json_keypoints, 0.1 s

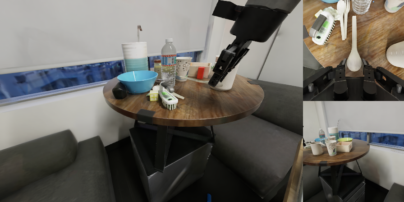R 409 147 82, 34 3 -94, 9 -100 0, 33. Camera 276 481 178, 73 -50 -47, -59 -81 -5
{"arm": {"points": [368.8, 143.8, 194.8, 406.7, 173.8, 81.8, 411.6, 120.5, 81.9]}}

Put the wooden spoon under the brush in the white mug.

{"arm": {"points": [371.0, 143.0, 197.0, 408.9, 156.5, 83.6, 410.7, 136.4, 83.6]}}
